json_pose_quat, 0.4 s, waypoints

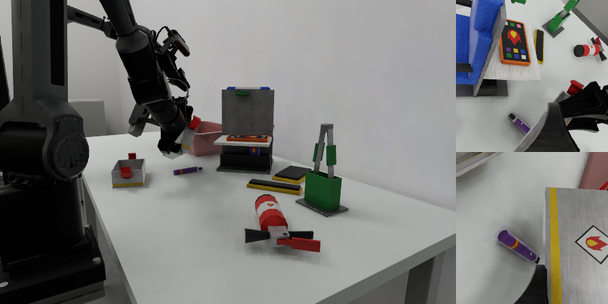R 315 -13 105, 54 61 -58, 51 32 80, 73. L 353 67 246, 22 -79 -58, -74 -52 43, 53. Camera -6 -723 243, 53 82 -22, 84 -55 0
{"right": {"position": [0.315, -0.013, 0.105], "rotation": [0.126, 0.384, 0.803, 0.439], "gripper": 0.073}, "left": {"position": [0.353, 0.067, 0.246], "rotation": [0.368, 0.827, -0.323, 0.274], "gripper": 0.053}}

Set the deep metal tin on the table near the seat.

{"right": {"position": [0.300, -0.097, 0.144], "rotation": [0.157, 0.238, 0.790, 0.543], "gripper": 0.032}, "left": {"position": [0.310, 0.009, 0.184], "rotation": [0.375, 0.693, -0.551, 0.275], "gripper": 0.052}}
